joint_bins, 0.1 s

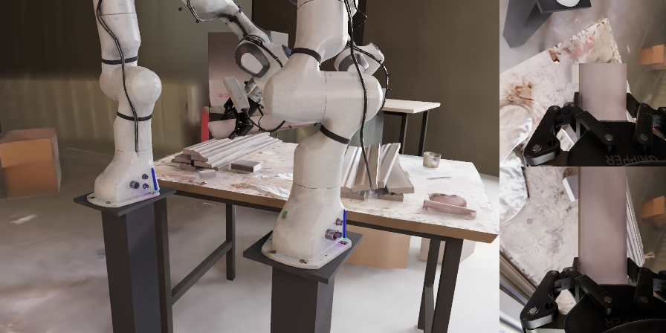R joints 31 20 -20 -112 62 123 -8, 592 -33 200, 1 68 -74, 35 69 63, 74. L joints -15 -7 -36 -144 23 103 -43, 270 141 184, 1 68 -74, 35 69 64, 74. Camera -807 -624 425, 82 51 -27, 53 -85 1

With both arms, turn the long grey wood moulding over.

131 137 128 139 114 124 141 100 129 128 133 123 118 140 136 96
